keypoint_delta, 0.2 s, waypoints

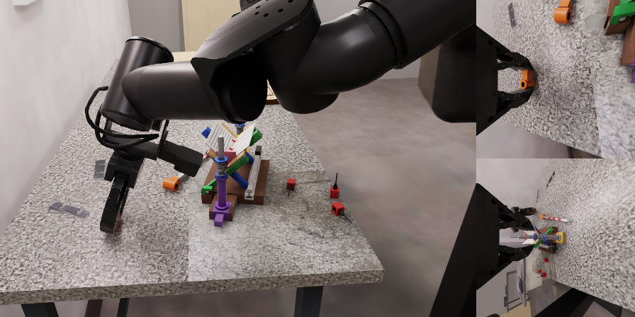R 10 335 937, -10 71 -70, 99 0 -15, 37. L -251 482 618, -35 94 0, -1 0 -100, 48. Camera 499, 0 48 88, 100 0 0

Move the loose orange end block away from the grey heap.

R500500500495500501504500499 L511478496499500546498499458
